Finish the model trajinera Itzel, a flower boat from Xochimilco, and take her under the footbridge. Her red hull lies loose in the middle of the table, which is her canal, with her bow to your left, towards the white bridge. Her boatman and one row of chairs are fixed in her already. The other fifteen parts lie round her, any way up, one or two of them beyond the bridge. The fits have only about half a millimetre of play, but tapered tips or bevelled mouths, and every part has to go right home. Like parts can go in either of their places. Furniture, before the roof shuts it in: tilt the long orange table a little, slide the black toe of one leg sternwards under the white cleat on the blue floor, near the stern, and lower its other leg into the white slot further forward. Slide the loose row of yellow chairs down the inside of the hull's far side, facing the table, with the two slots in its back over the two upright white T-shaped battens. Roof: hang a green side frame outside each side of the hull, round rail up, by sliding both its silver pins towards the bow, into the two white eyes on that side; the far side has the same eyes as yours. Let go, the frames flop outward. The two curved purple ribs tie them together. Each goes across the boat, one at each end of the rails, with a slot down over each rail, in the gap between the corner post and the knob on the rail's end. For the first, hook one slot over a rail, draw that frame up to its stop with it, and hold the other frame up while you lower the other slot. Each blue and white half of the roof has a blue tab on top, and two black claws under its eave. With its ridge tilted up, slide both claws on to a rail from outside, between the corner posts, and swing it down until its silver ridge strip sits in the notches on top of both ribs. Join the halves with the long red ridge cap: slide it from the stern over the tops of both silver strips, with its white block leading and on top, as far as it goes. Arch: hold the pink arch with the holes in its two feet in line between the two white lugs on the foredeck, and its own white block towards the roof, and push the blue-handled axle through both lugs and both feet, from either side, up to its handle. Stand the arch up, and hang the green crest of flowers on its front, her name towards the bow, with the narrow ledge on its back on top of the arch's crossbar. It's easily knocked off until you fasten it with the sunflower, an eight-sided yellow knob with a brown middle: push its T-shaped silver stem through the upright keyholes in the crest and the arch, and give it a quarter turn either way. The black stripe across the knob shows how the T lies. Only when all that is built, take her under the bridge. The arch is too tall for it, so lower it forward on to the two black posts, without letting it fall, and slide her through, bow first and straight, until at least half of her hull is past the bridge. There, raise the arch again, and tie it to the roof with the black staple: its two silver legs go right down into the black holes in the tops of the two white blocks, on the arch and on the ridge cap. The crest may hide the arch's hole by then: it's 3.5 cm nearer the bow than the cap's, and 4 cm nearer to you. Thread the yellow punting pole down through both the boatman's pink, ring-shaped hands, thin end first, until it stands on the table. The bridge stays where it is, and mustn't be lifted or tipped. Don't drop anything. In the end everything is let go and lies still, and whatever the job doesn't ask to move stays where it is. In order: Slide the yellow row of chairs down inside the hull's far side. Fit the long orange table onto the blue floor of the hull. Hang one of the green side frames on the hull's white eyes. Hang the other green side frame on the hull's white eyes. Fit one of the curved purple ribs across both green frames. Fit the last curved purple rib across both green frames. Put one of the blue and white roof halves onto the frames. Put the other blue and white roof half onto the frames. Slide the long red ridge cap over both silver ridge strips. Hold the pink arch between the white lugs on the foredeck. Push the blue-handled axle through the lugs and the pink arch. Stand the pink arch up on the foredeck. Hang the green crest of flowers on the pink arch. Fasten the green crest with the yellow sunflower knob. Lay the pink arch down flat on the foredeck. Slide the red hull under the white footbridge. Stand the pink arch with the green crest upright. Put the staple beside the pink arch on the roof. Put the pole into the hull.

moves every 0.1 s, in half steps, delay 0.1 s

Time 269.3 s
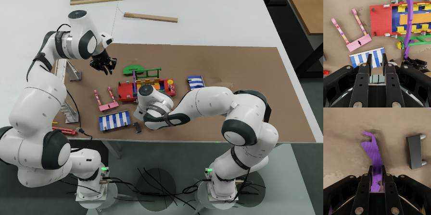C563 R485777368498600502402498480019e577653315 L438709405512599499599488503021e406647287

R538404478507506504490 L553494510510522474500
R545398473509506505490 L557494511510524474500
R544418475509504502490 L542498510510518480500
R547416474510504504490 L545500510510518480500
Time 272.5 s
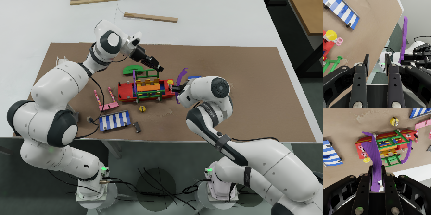C563 R524707380468580550406469489019e613662250 L506701405578559479540427445030e409648308

R473526548506502508490e495468551 L530520511508500494500
R468528549506502508490e491464559 L529520510507500495500
R471524539503502508490 L522518509508498497500
R469522532501504508490 L516518509507498498500
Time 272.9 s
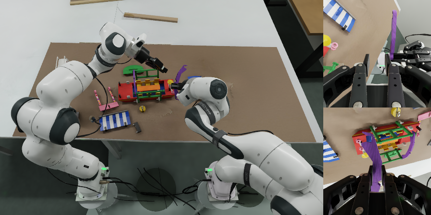C563 R523711387466576555407467488019e612659254 L511703404579557477537426444030e410649311

R473518527501504508490 L512516511507498498500
R474514523501504508490 L510516509507498498500
R477512520499504507490 L510516509507498498500
R480510514500504506490 L508514509507498498500
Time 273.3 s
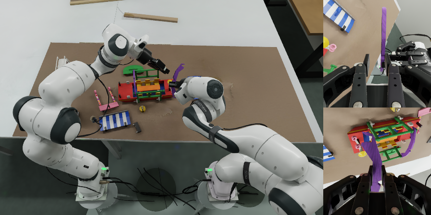C563 R520714391464574556407465487019e610656260 L513705404579557477537426444030e411649311

R481508513500506506490 L504512511507498498500
R481506513500506506490 L501510511507496498500
R482508514500506506490e493488526 L498508511507496498500
R484508515499506504490e493488526 L498508511507498498500
